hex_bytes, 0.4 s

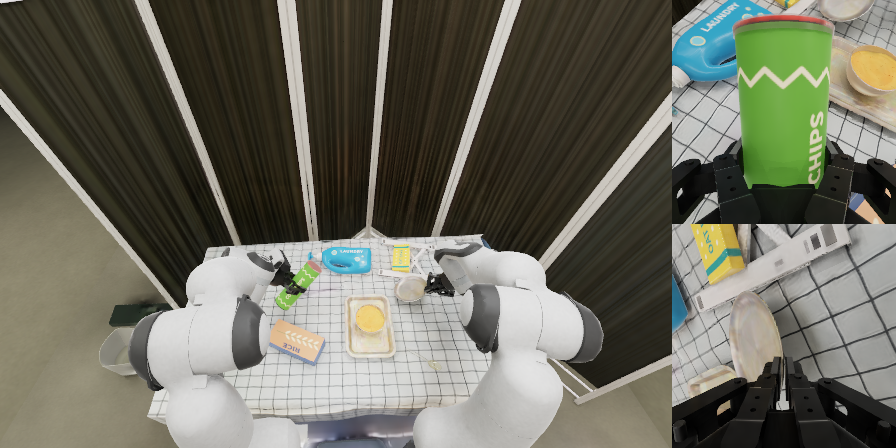R 346 1029 621, -44 87 21, 77 49 -42, 4. L -161 965 614, 60 77 20, 45 -13 -88, 58. Camera 1127, -2 72 69, 100 2 0

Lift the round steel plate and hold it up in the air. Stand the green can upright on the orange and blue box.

800801818800800800FFF74DA0E6E56FAB3F8FACAC
